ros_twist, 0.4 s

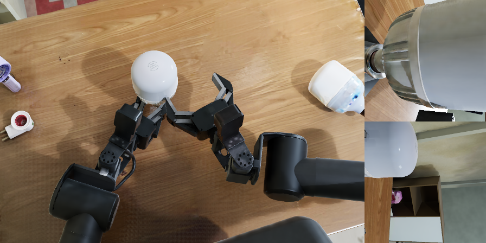R 440 -35 137, 96 25 -12, 24 -97 -8, 106. L 451 33 39, 66 -65 -38, -70 -71 0, 33. Camera 144 57 1044, 23 -6 -97, -26 -96 0

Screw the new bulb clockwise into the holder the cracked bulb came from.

right_twist: {linear: {x: -0.023, y: -0.118, z: 0.036}, angular: {x: -0.08, y: 0.10, z: -0.01}}
right_gripper: {position: 0.107}
left_twist: {linear: {x: -0.046, y: 0.093, z: 0.000}, angular: {x: 0.02, y: 0.01, z: 0.50}}
left_gripper: {position: 0.000}
